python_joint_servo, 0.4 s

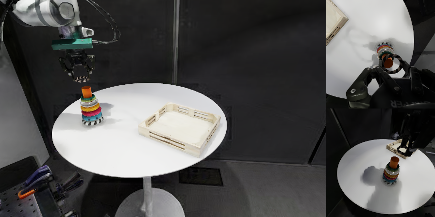R joints 6 9 30 -120 -4 130 -23, 466 331 244, 1 1 -100, -88 47 0, 60. Camera 189 -478 520, 61 63 -48, 72 -69 0
arm.servo_j([0.097, 0.157, 0.531, -2.097, -0.072, 2.264, -0.398])
arm.gripper.move(0.060)

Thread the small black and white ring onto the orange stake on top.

arm.servo_j([0.124, 0.250, 0.527, -2.005, -0.134, 2.226, -0.340])
arm.gripper.move(0.019)
